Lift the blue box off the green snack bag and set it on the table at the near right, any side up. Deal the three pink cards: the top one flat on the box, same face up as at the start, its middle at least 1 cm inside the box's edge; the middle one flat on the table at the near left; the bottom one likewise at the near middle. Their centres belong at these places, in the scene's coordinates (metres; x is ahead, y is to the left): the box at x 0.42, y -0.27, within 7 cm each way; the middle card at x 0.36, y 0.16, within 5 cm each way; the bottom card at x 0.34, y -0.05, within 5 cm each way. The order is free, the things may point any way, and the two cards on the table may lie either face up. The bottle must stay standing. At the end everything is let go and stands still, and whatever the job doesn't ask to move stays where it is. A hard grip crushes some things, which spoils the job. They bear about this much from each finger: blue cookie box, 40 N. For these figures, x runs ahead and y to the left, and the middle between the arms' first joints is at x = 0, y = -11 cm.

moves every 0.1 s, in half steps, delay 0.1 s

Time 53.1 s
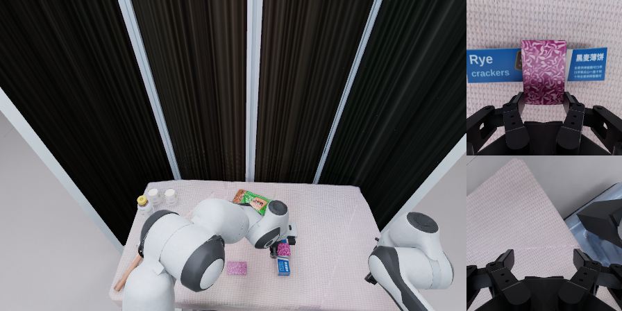C546 R619731330500600500442500418081e605648213 L540776367503600499499499400053e470638309

L510510513502498508500
L509508511502500508500
L507506512502500508500
L501502511501498506500
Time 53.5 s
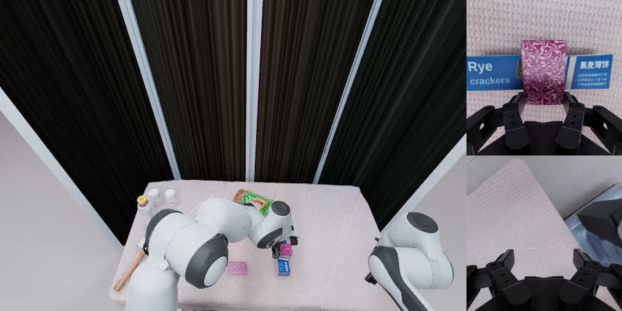C546 R619731330500600500442500418081e605648213 L542777368503600499499499400053e471640310

L497500511501498506500
L494498510502498508500
L494498510502498508500
L493498508502498508500
L493498508502500508500
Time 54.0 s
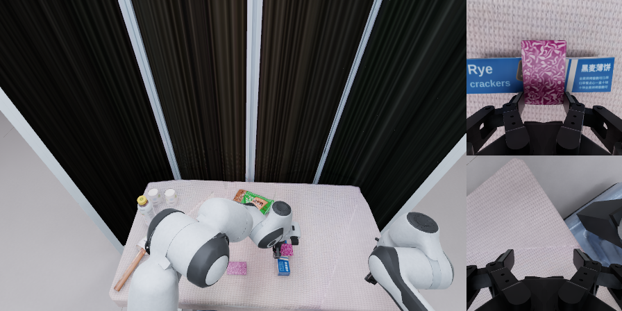C546 R619731330500600500442500418081e605648213 L542778368502600499499499400053e472641311

L493498508
L494498506
L498500504
hold
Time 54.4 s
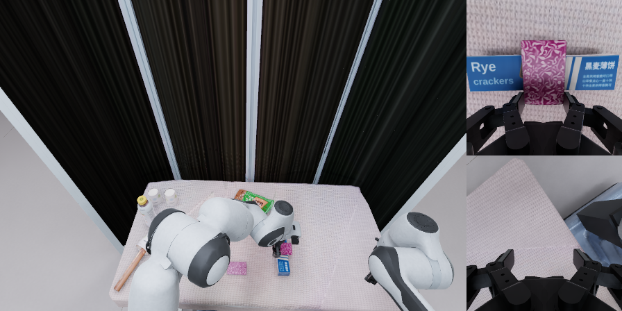C546 R619731330500600500442500418081e605648213 L542778369500600500499500400053e472641311

hold
L502498496
hold
hold
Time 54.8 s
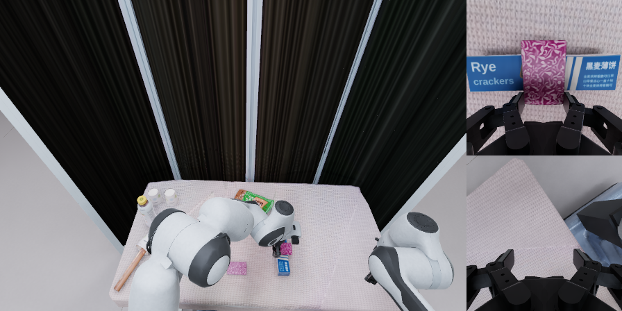C546 R619731330500600500442500418081e605648213 L542778369499600500499500400053e473641311

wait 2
L499498498499500498518
L499498498499500498518
L499498498499500498515
L499498498499500498505
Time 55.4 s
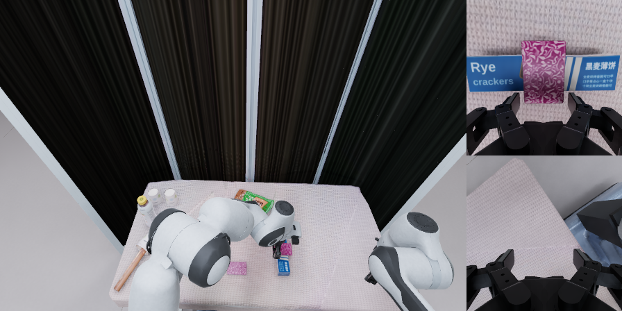C546 R619731330500600500442500418081e605648213 L542778369499600500499500400072e473641311

hold
hold
hold
hold
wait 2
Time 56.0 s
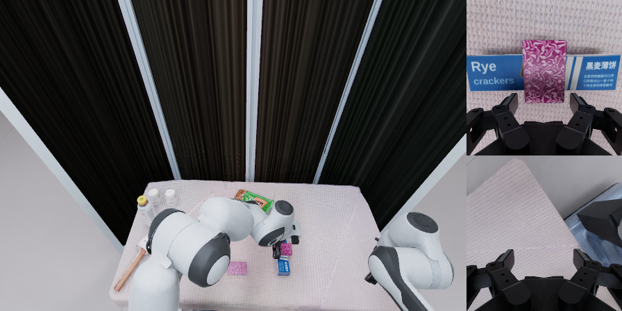C546 R619731330500600500442500418081e605648213 L542778369499600500499500400072e473641311

hold
L498476497
L495452496
L466448485
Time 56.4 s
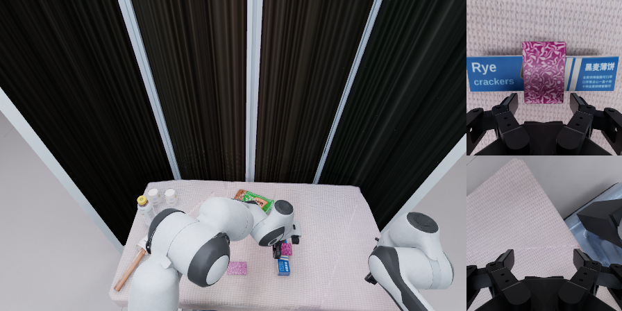C546 R619731330500600500442500418081e605648213 L542777369500600499500499400072e472641311

L434454473
L418466464
L402484457502500503462
L400496453502500503462
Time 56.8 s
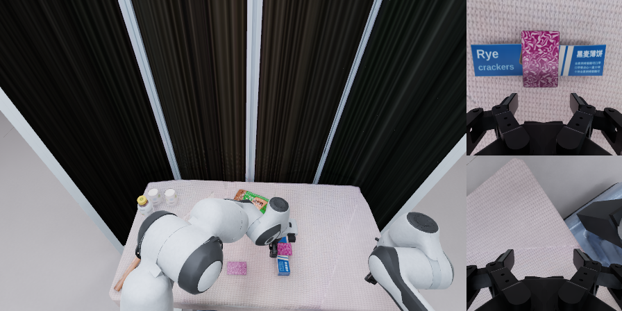C546 R619731330500600500442500418081e605648213 L534771367500600498500498400068e468636305

L404504453503502501467
L406512452503502498476
L407516454503502498486
L408518456
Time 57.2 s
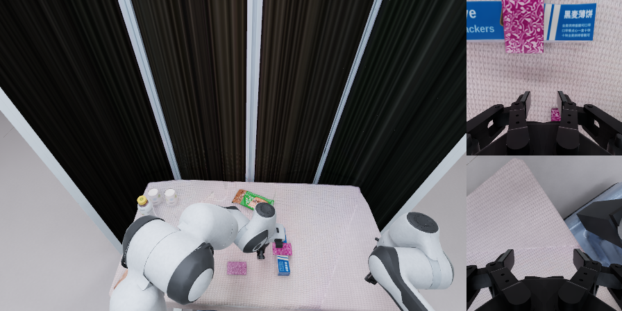C546 R619731330500600500442500418081e605648213 L523773361499600498500498400036e464632300

L409522457
L414524461
L420524465
L440518474
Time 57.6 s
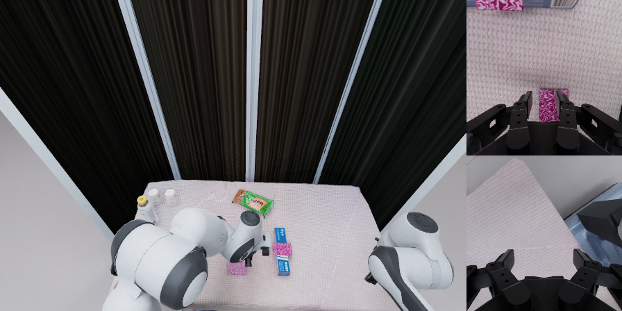C546 R619731330500600500442500418081e605648213 L510777355499600498500498400034e461630297

L455522482
L471526489
L478530494
L484532495
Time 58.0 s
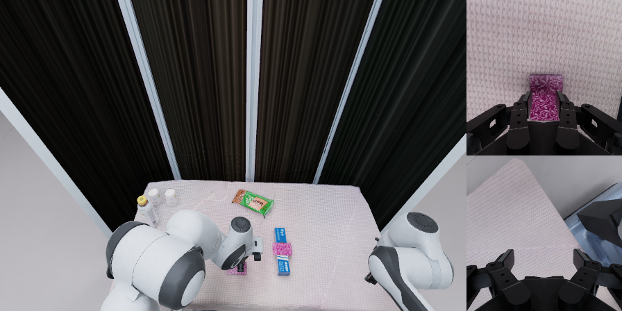C546 R619731330500600500442500418081e605648213 L503781352500600498501498400034e460629296

L489532497
L494532497
L496530498
L499530498
